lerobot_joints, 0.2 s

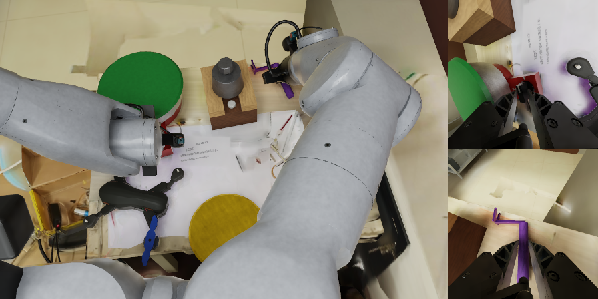R joints -11 -57 -56 -44 124 12 16, 582 -323 17, 48 18 -86, 24 -97 -6, 17. L joints -5 -92 50 -92 -89 42 26, 425 -14 55, 49 1 -87, -87 7 -49, 19. Camera -19 -193 876, 44 3 -90, -8 -99 -7
{"right_j1.pos": -10.8, "right_j2.pos": -57.5, "right_j3.pos": -56.5, "right_j4.pos": -44.5, "right_j5.pos": 124.3, "right_j6.pos": 11.9, "right_j7.pos": 16.1, "right_grip.pos": 20, "left_j1.pos": -4.9, "left_j2.pos": -91.7, "left_j3.pos": 50.5, "left_j4.pos": -92.4, "left_j5.pos": -89.1, "left_j6.pos": 42.1, "left_j7.pos": 25.6, "left_grip.pos": 22}

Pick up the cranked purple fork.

{"right_j1.pos": -7.4, "right_j2.pos": -55.1, "right_j3.pos": -57.3, "right_j4.pos": -48.8, "right_j5.pos": 123.4, "right_j6.pos": 11.8, "right_j7.pos": 15.0, "right_grip.pos": 3, "left_j1.pos": -5.0, "left_j2.pos": -91.6, "left_j3.pos": 50.6, "left_j4.pos": -92.5, "left_j5.pos": -89.1, "left_j6.pos": 42.1, "left_j7.pos": 26.1, "left_grip.pos": 38}
